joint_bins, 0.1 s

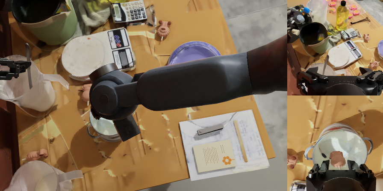R joints -139 -86 102 99 -19 18 -54, 394 183 44, 21 27 -94, -50 86 14, 46. L joints 50 80 -4 -118 -136 24 34, 418 332 324, 54 -15 -83, -26 -96 1, 103. Camera 141 -4 855, 34 9 -94, 2 -100 -9

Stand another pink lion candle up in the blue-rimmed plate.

128 128 128 128 128 128 128 124 128 128 128 128 128 128 128 255
